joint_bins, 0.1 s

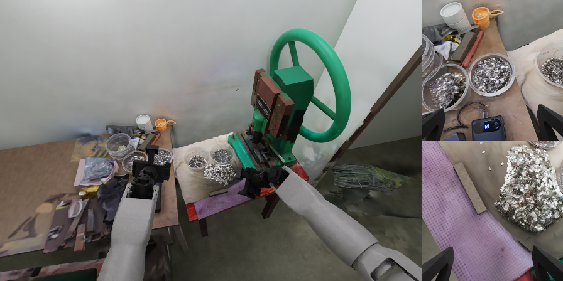R joints -20 -26 42 70 10 -14 45, 587 -69 72, 25 57 -78, 96 -22 14, 75. L joints -5 10 -1 -98 -1 40 -1, 609 291 207, 80 10 -59, -1 -98 -18, 90. Torso joints -170. Base. Camera 158 60 914, 63 0 -78, 1 -100 0

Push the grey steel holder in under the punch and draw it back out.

137 127 116 135 120 128 115 217 128 128 128 128 128 128 128 253 128 128 128 128
